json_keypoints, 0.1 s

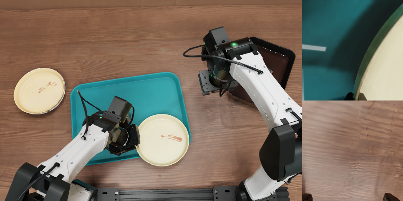R 334 -153 130, 4 0 -100, 15 -99 0, 50. L 172 97 37, -7 -41 -91, 26 -89 38, 3. Camera 27 41 900, 33 0 -94, -2 -100 -1
{"right": {"points": [329.0, -153.5, 250.1, 328.7, -118.7, 130.1, 339.4, -187.4, 130.3]}, "left": {"points": [180.0, 145.4, 146.6, 174.6, 86.2, 41.7, 168.7, 107.0, 32.9]}}

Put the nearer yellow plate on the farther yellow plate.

{"right": {"points": [329.1, -153.3, 250.0, 328.7, -118.5, 130.0, 339.3, -187.2, 130.1]}, "left": {"points": [180.3, 144.2, 151.0, 175.0, 85.7, 45.9, 170.0, 103.5, 38.1]}}
